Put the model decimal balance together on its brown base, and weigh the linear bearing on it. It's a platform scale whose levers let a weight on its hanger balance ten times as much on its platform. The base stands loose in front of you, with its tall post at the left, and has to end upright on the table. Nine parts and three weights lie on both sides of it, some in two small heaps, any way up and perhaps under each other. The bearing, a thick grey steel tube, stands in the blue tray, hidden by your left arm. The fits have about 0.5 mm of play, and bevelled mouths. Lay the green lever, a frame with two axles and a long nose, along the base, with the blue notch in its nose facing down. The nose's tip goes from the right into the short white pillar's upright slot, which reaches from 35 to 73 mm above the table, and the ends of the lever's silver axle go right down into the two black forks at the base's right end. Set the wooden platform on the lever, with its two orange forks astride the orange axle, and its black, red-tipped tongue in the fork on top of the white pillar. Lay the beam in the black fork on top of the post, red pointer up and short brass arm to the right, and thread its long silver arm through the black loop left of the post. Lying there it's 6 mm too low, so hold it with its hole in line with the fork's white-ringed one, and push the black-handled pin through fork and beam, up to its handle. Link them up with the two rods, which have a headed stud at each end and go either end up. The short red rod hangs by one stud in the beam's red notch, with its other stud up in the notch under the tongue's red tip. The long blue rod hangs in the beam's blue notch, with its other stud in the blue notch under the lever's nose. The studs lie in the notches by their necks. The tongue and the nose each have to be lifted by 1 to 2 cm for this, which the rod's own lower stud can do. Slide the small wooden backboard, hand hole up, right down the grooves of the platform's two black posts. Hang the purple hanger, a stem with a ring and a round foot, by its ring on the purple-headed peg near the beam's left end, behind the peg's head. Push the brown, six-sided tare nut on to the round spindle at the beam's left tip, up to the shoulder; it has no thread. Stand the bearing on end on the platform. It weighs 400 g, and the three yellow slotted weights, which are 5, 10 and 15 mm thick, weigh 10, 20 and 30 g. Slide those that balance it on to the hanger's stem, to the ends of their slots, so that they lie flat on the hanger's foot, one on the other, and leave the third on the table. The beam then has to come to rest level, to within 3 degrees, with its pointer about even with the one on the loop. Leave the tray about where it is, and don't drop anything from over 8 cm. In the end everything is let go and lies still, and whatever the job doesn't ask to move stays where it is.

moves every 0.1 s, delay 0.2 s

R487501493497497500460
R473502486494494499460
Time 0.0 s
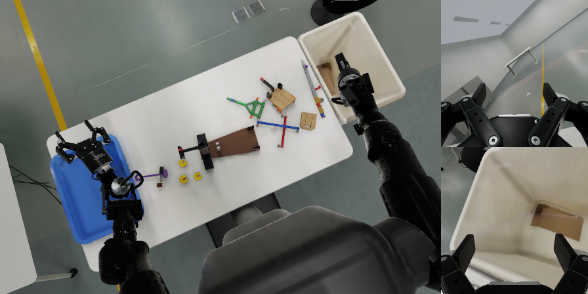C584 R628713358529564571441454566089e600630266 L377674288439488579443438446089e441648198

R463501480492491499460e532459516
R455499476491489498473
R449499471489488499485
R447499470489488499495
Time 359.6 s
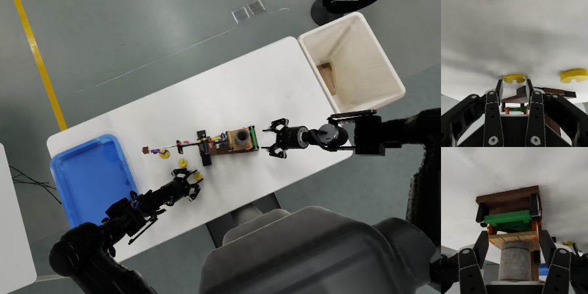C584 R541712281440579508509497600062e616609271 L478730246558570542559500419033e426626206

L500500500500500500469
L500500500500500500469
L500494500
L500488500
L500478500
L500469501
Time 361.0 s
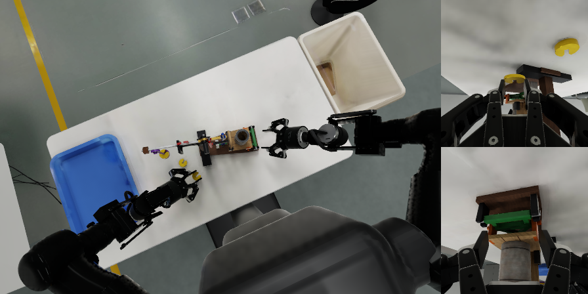C584 R541712281440579508509497600062e616609271 L478717246558570542559500419033e421615205

hold
hold
L500502500
L500503500
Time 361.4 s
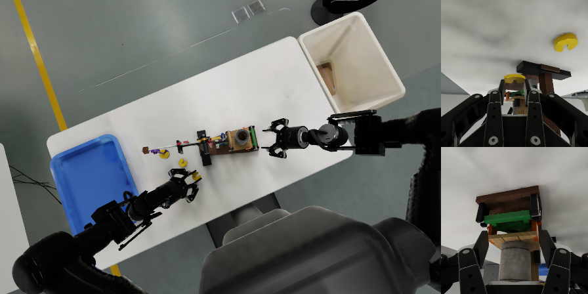C584 R541712281440579508509497600062e616609271 L478715246558570542559500419033e421614205

L500503500
L500503500
L501502500
L502501499
hold
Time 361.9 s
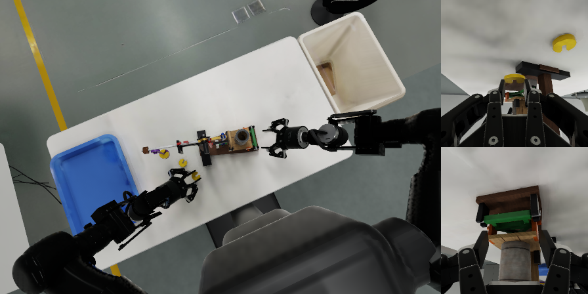C584 R541712281440579508509497600062e616609271 L478716247557570542559500419033e421614205

hold
hold
hold
hold
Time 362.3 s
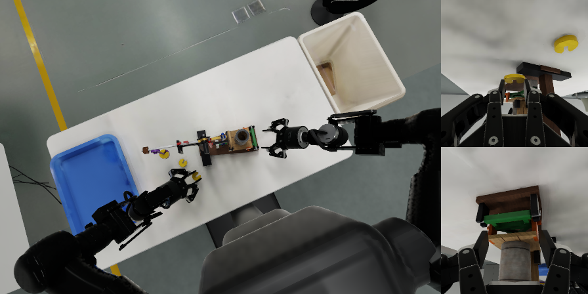C584 R541712281440579508509497600062e616609271 L478716246558570542559500419033e420613204

L489486504500493500490
L479472508500485500490
L468463512500478500490
L461458515500473501490
L457458516500470501490
L455460516500469501490
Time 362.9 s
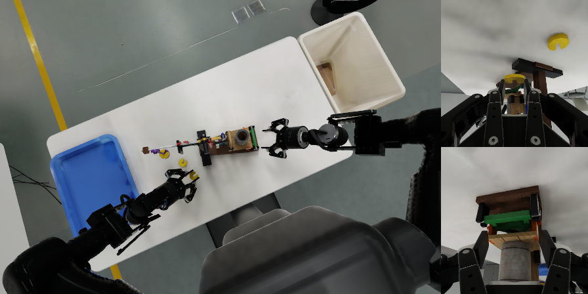C584 R541712281440579508509497600062e616609271 L473709248552570549569500428033e418609200

L454464516500468500490
L453468516500467500490
L452473516500467500490
L453478515500467500490
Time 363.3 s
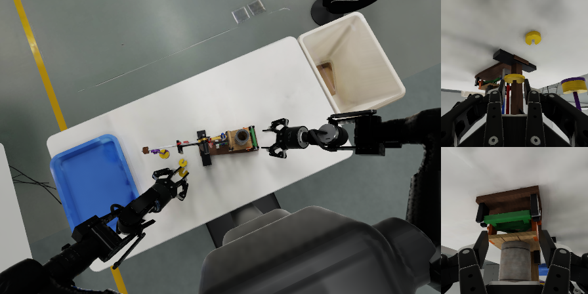C584 R541712281440579508509497600062e616609271 L465702251540570559583500444033e415604194

L461484512500474501490
L464490511500476501490
L468494511500479501490
L471497510500480500490
